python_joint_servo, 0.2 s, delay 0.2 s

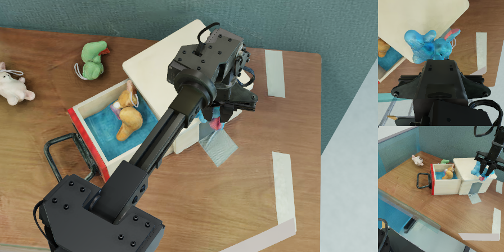R joints -20 24 -13 2 80 -18, 368 -126 159, -3 0 -100, -3 -100 0, 14. Camera 17 -140 882, 41 6 -91, 15 -99 0
arm.servo_j([-0.352, 0.415, -0.234, 0.034, 1.391, -0.316])
arm.gripper.move(0.014)

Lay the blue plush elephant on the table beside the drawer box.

arm.servo_j([-0.481, 0.311, 0.210, 0.032, 1.038, -0.446])
arm.gripper.move(0.000)
